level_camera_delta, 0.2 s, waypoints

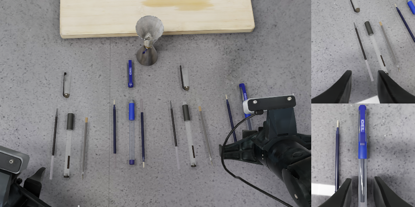R 217 700 168, -6 88 47, 99 0 13, 25. L -157 632 88, 20 79 58, 95 0 -32, 27. Camera 718, 5 95 30, 100 -6 0

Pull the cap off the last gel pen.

R499505503500500500501 L500500500500500500501
